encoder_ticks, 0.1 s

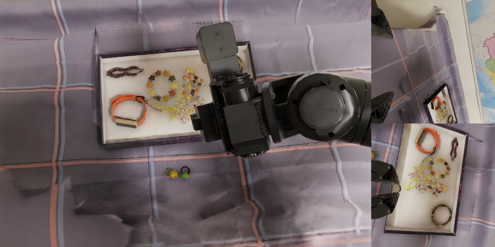R joints -65 -35 86 -104 -125 25 -68, 444 -39 92, 36 9 -93, 19 -98 -3, 15. L joints 33 7 60 -140 0 45 -76, 266 445 207, 75 -29 -59, -36 -93 0, 92. Camera 167 26 859, 33 -3 -94, -8 -100 0
1303,1651,3026,859,628,2327,1274,15,2422,2126,2729,453,2047,2558,1184,92

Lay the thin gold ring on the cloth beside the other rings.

1288,1663,3073,871,728,2425,1400,0,2422,2126,2729,453,2047,2558,1184,92
